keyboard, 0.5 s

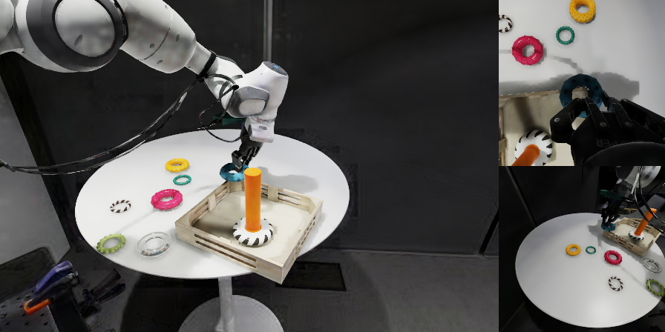R -28 451 827, -28 94 21, 60 -1 80, 29. Camera 528, 0 48 88, 100 1 0

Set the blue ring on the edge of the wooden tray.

> x29
